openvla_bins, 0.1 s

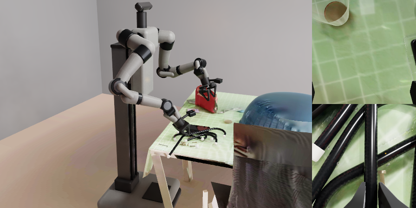R 187 174 1814, 53 67 53, 45 30 -84, 12. L 357 -43 1999, 34 93 9, -56 28 -78, 89. Base. Camera 813, 0 -94 -34

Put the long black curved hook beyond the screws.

129 122 130 130 127 127 0 128 128 128 128 128 128 252 128 128 128
